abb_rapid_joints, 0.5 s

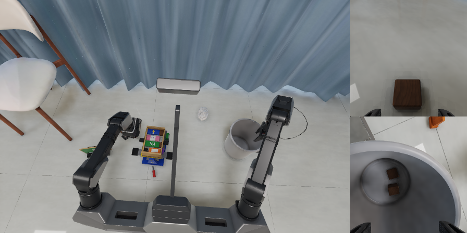R joints -32 126 -95 41 28 83, 336 -491 286, -9 26 -96, -90 39 19, 65. L joints -7 162 -97 -33 39 -54, 417 357 49, 36 54 -76, 84 -54 1, 56. Camera -122 -13 1284, 49 1 -87, 6 -100 2
T_ROB_R: MoveAbsJ [-31.6,125.9,-94.7,41.3,28.2,83.0], vmax, fine, tool0;
T_ROB_R: g_MoveTo 65.3;
T_ROB_L: MoveAbsJ [-7.3,161.7,-96.8,-32.6,39.0,-54.3], vmax, fine, tool0;
T_ROB_L: g_MoveTo 56.5;

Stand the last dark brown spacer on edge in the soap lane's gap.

T_ROB_R: g_MoveTo 65.5;
T_ROB_L: MoveAbsJ [-5.5,167.0,-104.9,-30.7,37.2,-52.9], vmax, fine, tool0;
T_ROB_L: g_MoveTo 55.6;
